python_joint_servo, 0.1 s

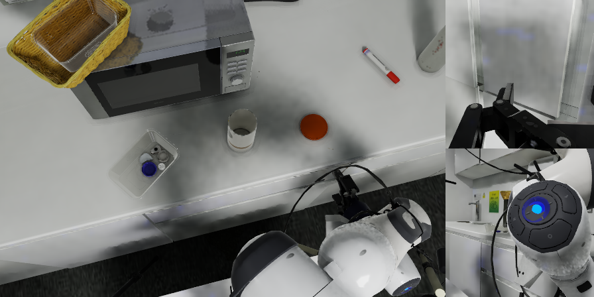R joints -28 12 -38 -145 96 121 -59, 337 -374 -59, 84 5 -54, 54 4 84, 88. Camera 140 -8 1050, 31 -7 -95, -22 -97 0
arm.servo_j([-0.492, 0.214, -0.663, -2.539, 1.667, 2.113, -1.036])
arm.gripper.move(0.088)

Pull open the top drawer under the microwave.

arm.servo_j([-0.510, 0.286, -0.652, -2.520, 1.748, 2.062, -1.091])
